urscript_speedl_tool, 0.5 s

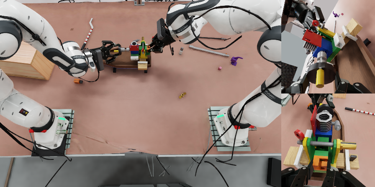R 54 856 638, -71 71 -1, 0 1 100, 29. L -134 863 637, 87 23 43, 3 86 -51, 56. Camera 1027, 0 93 37, 100 0 0

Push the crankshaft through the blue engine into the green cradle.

speedl(in_tool([0.000, 0.000, 0.000, 0.00, 0.00, 0.00]), a=5) # right
rq_move(254) # right
speedl(in_tool([0.000, 0.000, 0.001, 0.00, 0.00, 0.00]), a=5) # left
rq_move(208) # left
